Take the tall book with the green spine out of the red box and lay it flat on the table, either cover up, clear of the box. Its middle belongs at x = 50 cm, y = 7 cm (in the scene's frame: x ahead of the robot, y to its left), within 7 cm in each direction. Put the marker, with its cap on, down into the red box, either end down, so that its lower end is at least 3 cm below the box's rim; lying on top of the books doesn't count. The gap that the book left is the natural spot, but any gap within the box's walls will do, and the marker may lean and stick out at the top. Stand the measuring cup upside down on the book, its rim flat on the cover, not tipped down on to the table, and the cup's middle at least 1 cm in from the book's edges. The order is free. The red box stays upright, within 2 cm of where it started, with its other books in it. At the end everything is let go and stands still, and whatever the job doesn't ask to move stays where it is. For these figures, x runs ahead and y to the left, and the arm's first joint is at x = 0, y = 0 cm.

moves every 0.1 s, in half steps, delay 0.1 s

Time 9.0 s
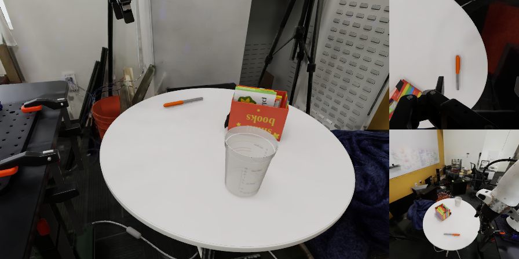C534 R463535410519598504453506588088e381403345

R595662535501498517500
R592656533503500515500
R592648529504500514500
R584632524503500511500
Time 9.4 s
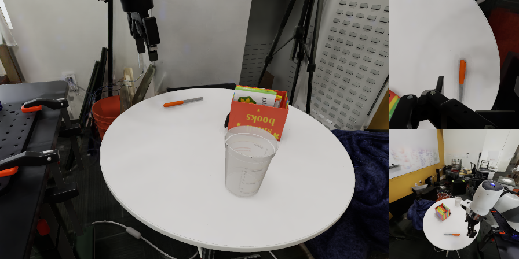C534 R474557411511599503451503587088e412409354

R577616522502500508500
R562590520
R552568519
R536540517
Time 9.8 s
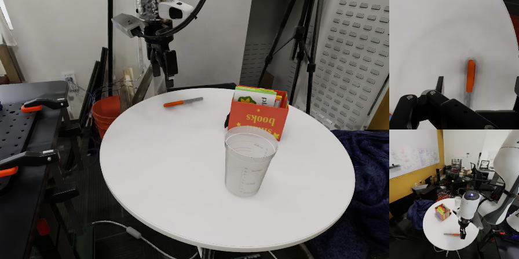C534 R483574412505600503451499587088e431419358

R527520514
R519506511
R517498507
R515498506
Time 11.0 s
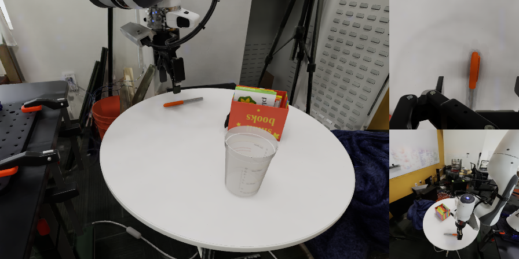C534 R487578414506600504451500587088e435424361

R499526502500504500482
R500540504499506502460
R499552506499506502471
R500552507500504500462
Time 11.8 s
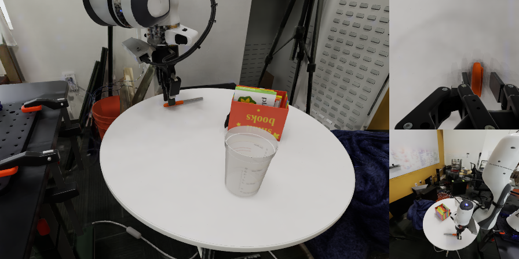C534 R486588415506600503454500589032e439430366

R503520502
R503512502500500500484
R502506504500500500484
R500500500
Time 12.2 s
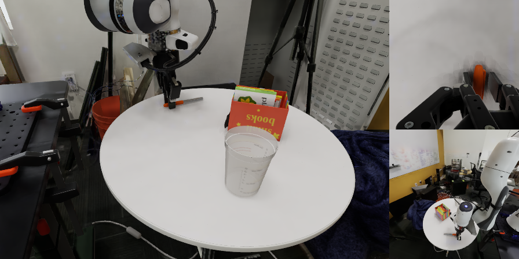C534 R487590415506600503453500588024e441432367

R500500500500500500511
R498500499500500500514
R498500499500500500510
hold
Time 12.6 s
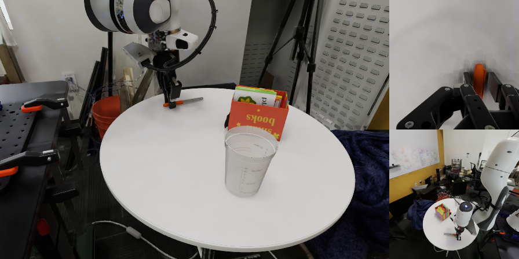C534 R487590415507600503453500588029e441432367

hold
hold
hold
R500500500500500500471
R500500500500500500471
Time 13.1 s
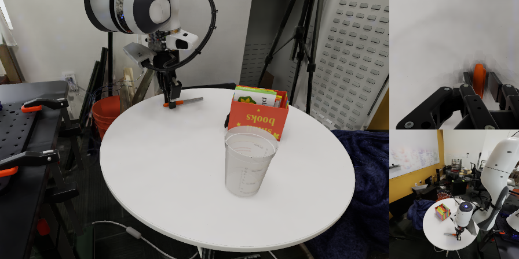C534 R487590415507600503453500588027e441432367

R498500499500500500474
R499500497500500500485
R499500497500500500488
R499500497500500500488
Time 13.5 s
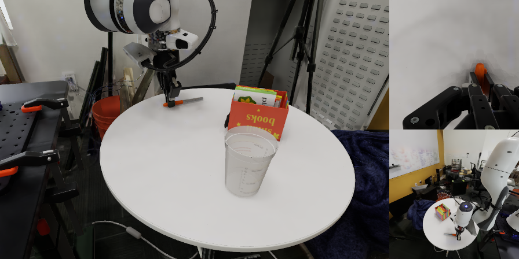C534 R487590415507600504453500588012e440432367

R499500497500500500488
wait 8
R502484497497498501490
R505466496495498501490
R525436489485486503490
R542406483474476505490
R574378476458460508490
R598360472447450508490
R611356470440442511490
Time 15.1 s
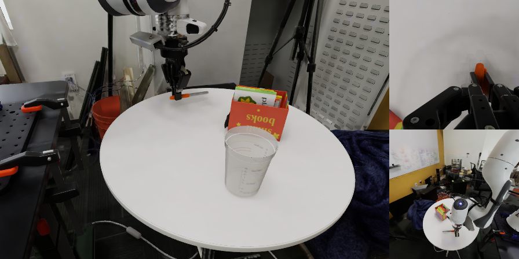C534 R494580412506599490443512581012e438428366

R615360470435438512490
R616374473431434515490
R615388475428432516490
R618410477424430518490
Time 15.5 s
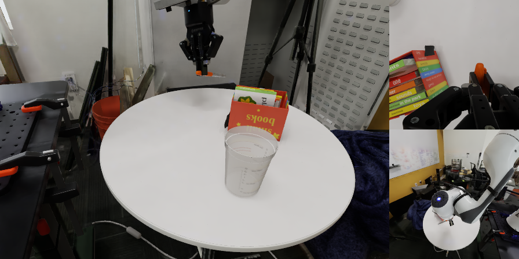C534 R510561406510593464424531558012e435426367

R621430476420430518490
R623444477416428520490
R624450478413428521490
R624448478412428520490
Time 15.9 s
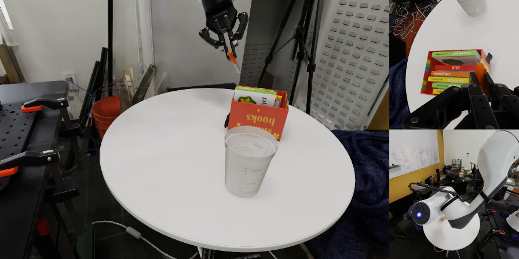C534 R530546400529569434409542504012e437434376

R623444477412428520490
R616446476413432518490
R611448473415436517490
R598462476425444516490
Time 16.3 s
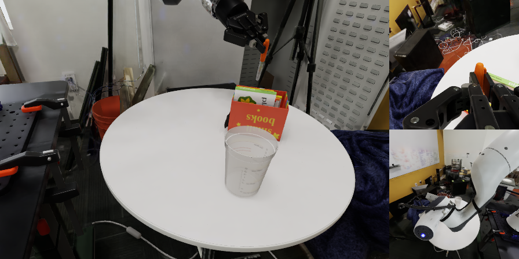C534 R549539396555539426416528453012e439442382

R587478479434452517490
R563496484450464514490
R545504487462472513490
R522504494475484511490
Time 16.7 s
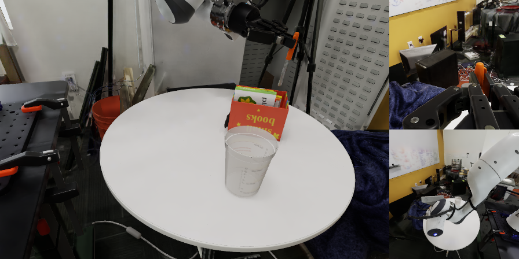C534 R562535393571520432430508429012e440445384

R507502500485492510490
R499498502490498508490
R498498503496500507490
R497498501496500507490
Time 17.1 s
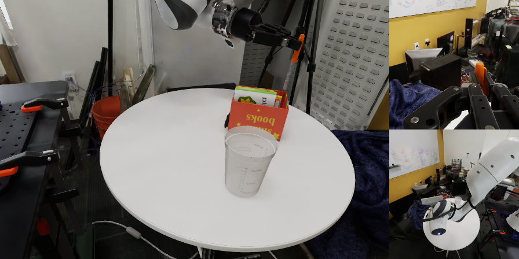C534 R565536392575515436435500424012e441447384

R498498499496502507490
R499498497497502505490
hold
hold
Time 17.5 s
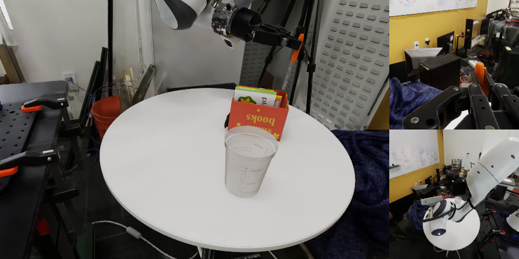C534 R565536393575515436435497424012e441447384

hold
hold
R498500496
R498502496
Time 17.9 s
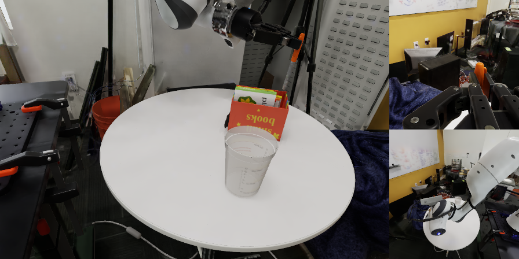C534 R565536393575515436435496424012e441447384

R498502496
hold
hold
hold
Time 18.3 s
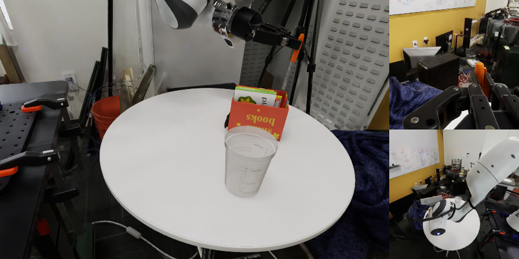C534 R565536392574516435435497424012e441447385

R497510501
R497520501
R496536502
R496552502
R495576504
R496592507
R497604510
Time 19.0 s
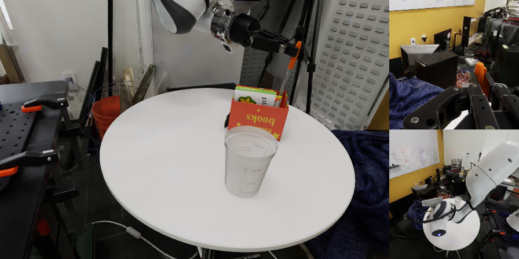C534 R564541391574516435434494425012e442449385

R497612512505500496490
R501600514506500494490
R504588514504500493490
R504564514504500493490
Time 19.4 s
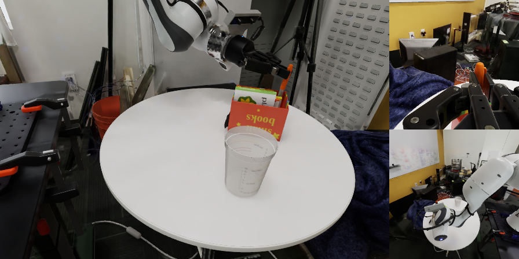C534 R562555391574517435435494425012e444457387

R505548512504500493490
R505530512504500493490
R503518511504500493490
R502512508504500493490
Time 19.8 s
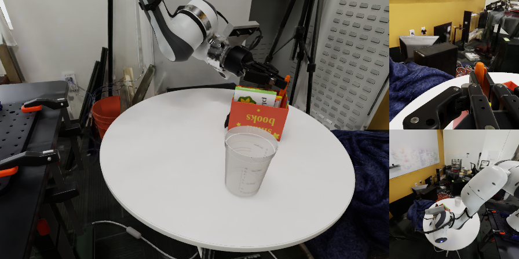C534 R563560392574517435435494425012e445463388

R500512507504500493490
R499512506503500495490
R499514506503500495490
R499512506
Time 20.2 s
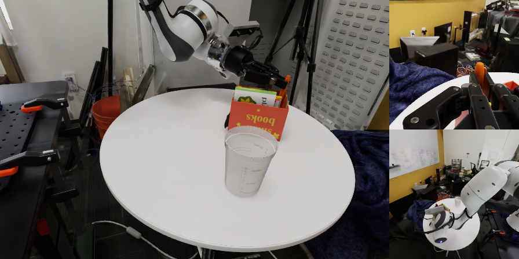C534 R563561392574517435435495425012e445463388

R499510506
R500504504
R499504502
R499504502
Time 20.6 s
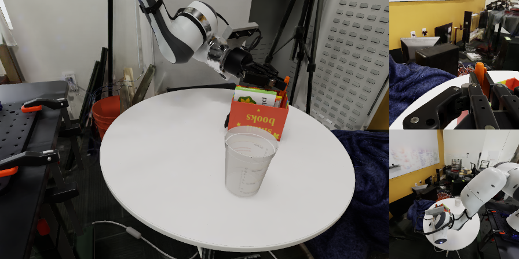C534 R563562393574516435434496425012e445464389

hold
hold
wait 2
R500502500500498500528
R500500500500498500528
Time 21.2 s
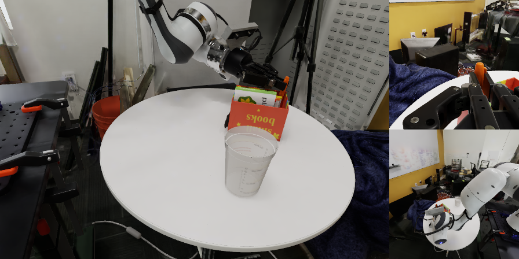C534 R563562393574516435434497425012e445465389

R496496502500498500528
R494488506500498500518
R484472516500500500518
R471458525503502499510
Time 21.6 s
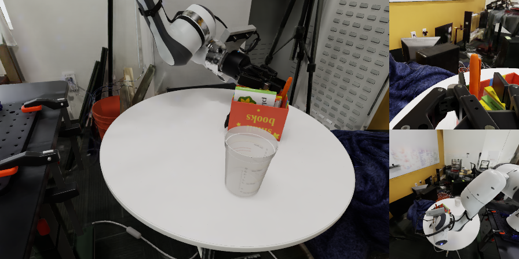C534 R562563394574516435435497424041e445465390

R462446522513518494518
R451436513522532490510
R453434493537554480517
R461436479549570473509
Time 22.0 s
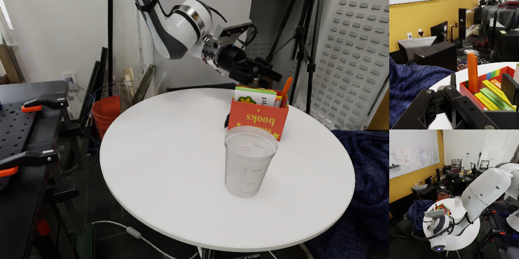C534 R558561397571518432431503428060e444464391

R468442467557580471516
R475450464562584469508
R479460460565586469515
R481466461566588467508
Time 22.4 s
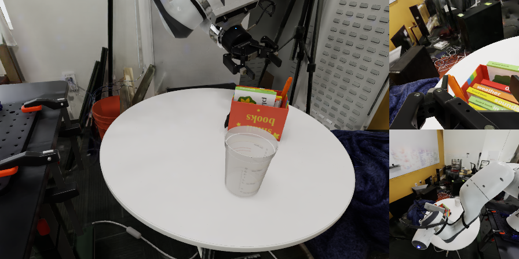C534 R551553394543532416412535468079e445464390

R479474464566588467509
R478480471566588467500
R476484474565588469500
R474482478565588469500
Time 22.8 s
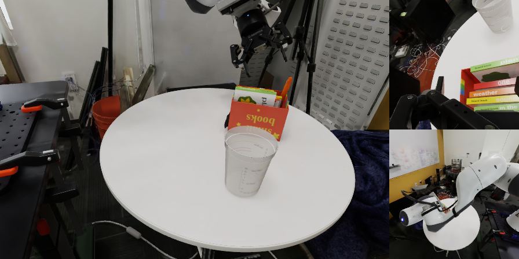C534 R548552389514557419418553523088e450463383

R473478479565588469500
R473476482566586467500
R472474481567584465500
R465474477567584465500
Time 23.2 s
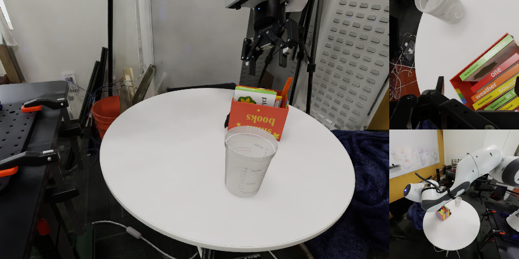C534 R547554387493581441450548572088e453457372

R457472475566582467500
R448470474563580468500
R444468474556572473500
R440468476547564475500
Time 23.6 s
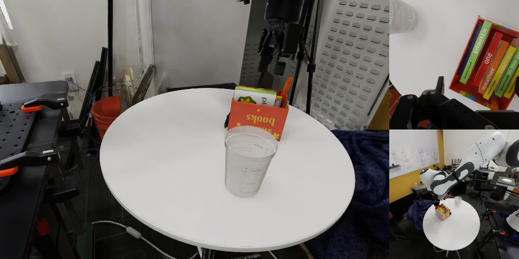C534 R548554385491597477495523597088e452442358

R443470483537548480500
R447472487528536484500
R454474491516520489500
R462474494509510493500
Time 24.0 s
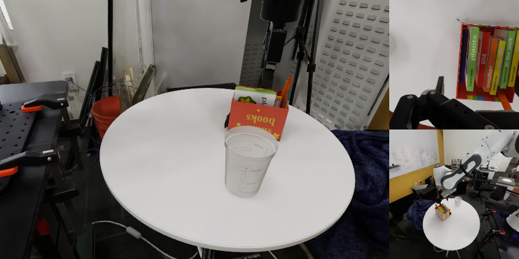C534 R544554383498600497523503597088e447432349

R468474495
R475474495
R481476493
R483476493
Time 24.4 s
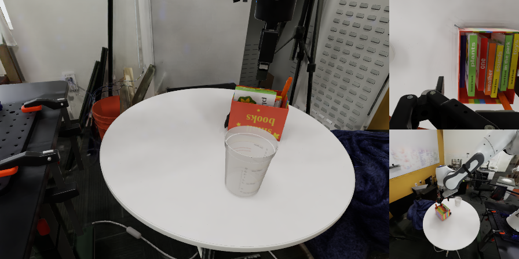C534 R542553383499600500526501596088e444429348

R483478493
R485484494
R490492497
R496500500
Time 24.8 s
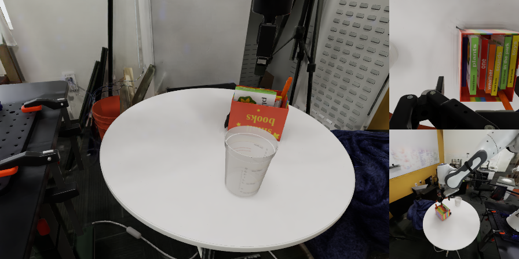C534 R540550382500600500527500596088e442427347

R500506500
R503506502
R506506501
R506504501
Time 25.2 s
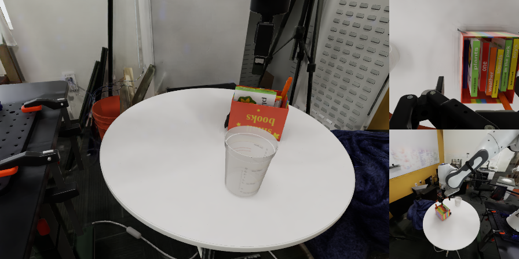C534 R539550382500600500526500597088e441426347

R506504501
R506504501
R506504501
R506504501
R506504501
R506502501
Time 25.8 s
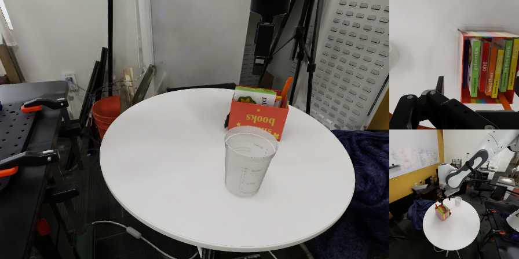C534 R539550382500600500525500597088e441426347

R506500501
R504500500
hold
hold
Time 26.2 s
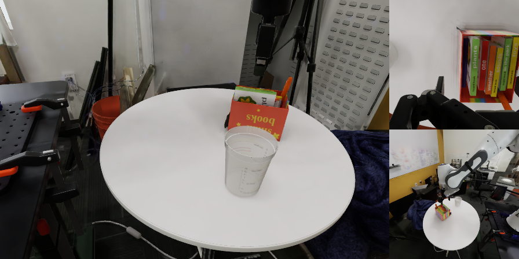C534 R540550382500600500526499597088e442426347

hold
hold
R498514499499500502488
R500528500499500502488
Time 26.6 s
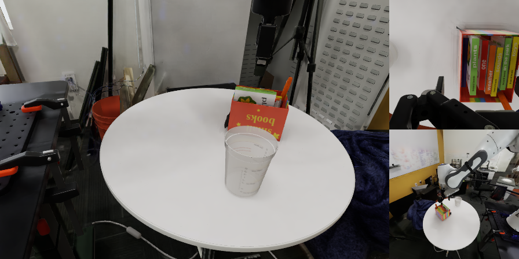C534 R540550382500600501526499597088e442426347

R502548501499498502466
R506564501498498499476
R509568501499500497465
R510568499498500496475
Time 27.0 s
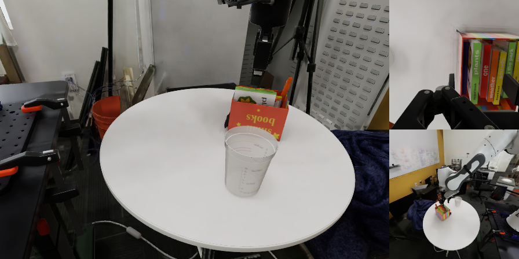C534 R540557383499600501525499597058e445429347

R511554497497500498477
R511542497495498497487
R511526497495498497489
R509516496495498497500
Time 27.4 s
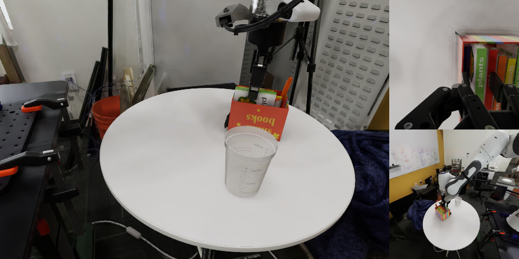C534 R540565383498600502526498597031e448433348

R509506493493498496495
R509502493494498494500
R509500493494498494474
R506500494493498496476
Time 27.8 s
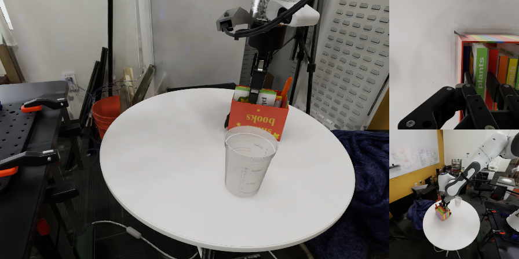C534 R540566383498600503526498597023e449435348

R504502493493498496479
R503502495495498497489
R501502494497500498489
R502502492497500498489
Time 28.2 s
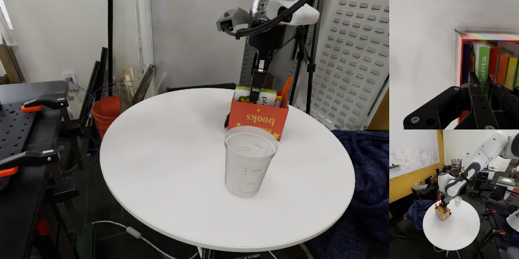C534 R541566383499600501525499597011e449435349

R501502494
R499502495
R498502496
R498502496
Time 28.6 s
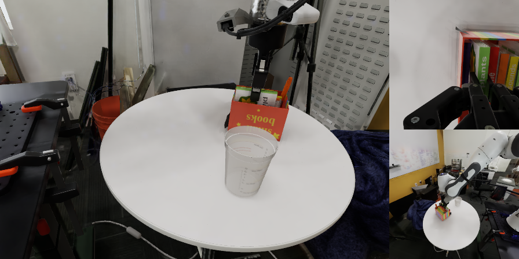C534 R541566383500600500524500597011e449435349

R498494496
R498488496
R499466497
R502442497
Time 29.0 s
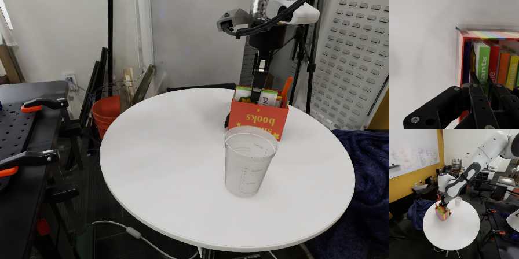C534 R541566383500600500525500597011e449435349

R504408498
R503380499
R498362503
R492356505501500505490
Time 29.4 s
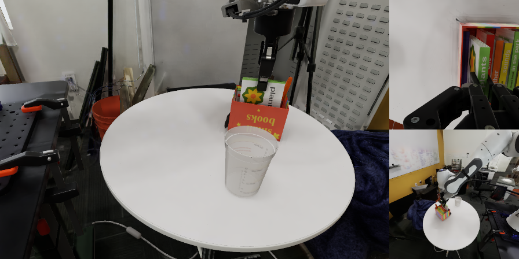C534 R544557382503600499525500597011e446431349

R476368514498496508490
R456386523495492509490
R421420539482482508490
R393448551470474508490
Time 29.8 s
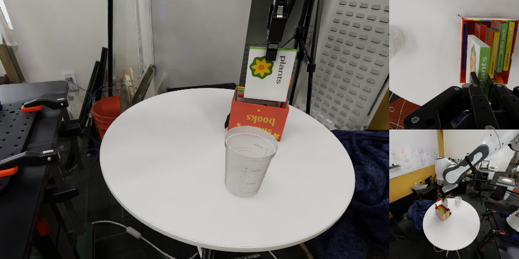C534 R544540382503600495524504597011e440424349

R360476559458468505490
R342490560449464504490
R336500554447464503490
R338504546446466501490
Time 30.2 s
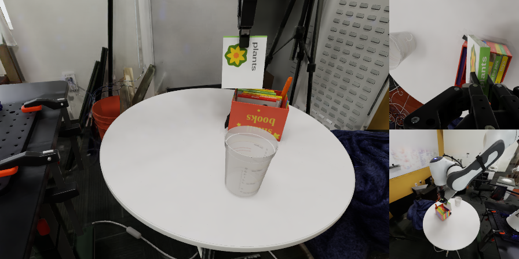C534 R528538392505597475507525597011e432420356

R352518534452470502490
R366530526458472501490
R384548520462476501490
R394560519467480501490
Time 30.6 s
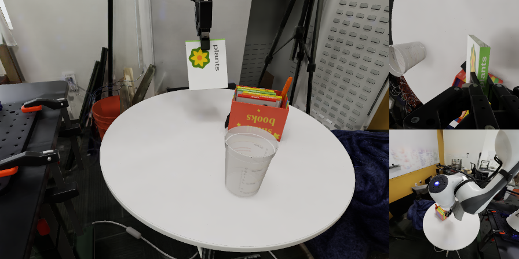C534 R508544400512588454492547588011e426418364

R401570523468482502490
R403576526468482502490
R409576528468484502490
R413574530468484502490
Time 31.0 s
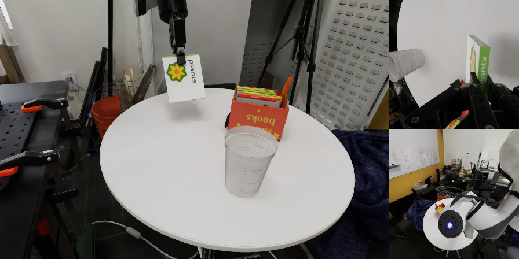C534 R494555404519580443483560578011e426422372

R427558525473488503490
R443544522477490503490
R468520516485496503490
R488502509490498501490
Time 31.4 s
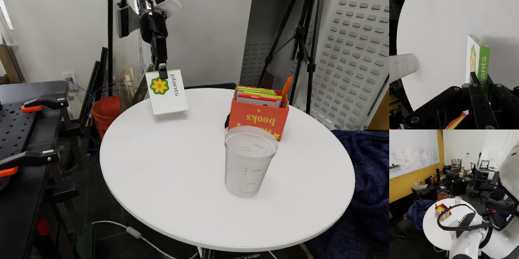C534 R483566407524573436477568569011e427428381

R497490505494502503490
R499484502495502501490
R495484501494502503490
R493486500495502504490
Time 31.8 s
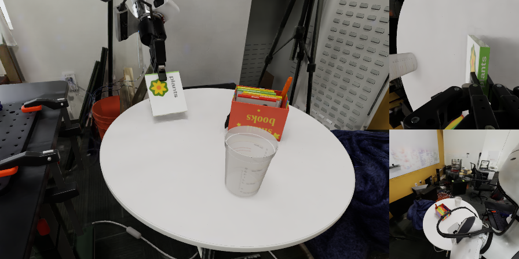C534 R483567408525572435477570568011e427429382

R492490502
R492496502
R493500500
R496502500
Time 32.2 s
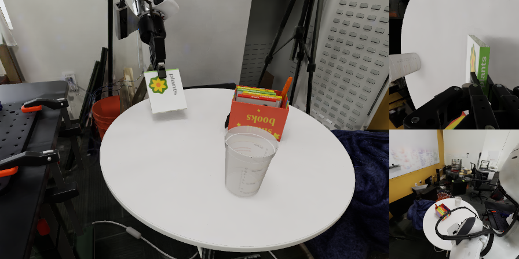C534 R482566408524570433478571567011e427429382

R496502500
R496502500
R496502500
R497500501
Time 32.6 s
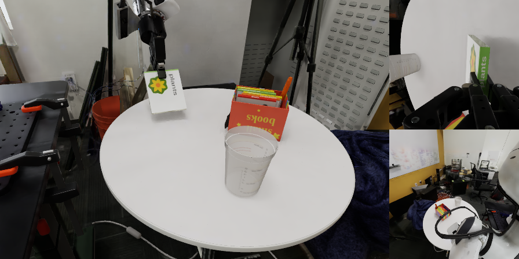C534 R482566408523571433477571567011e428430382

R497500501
hold
hold
hold
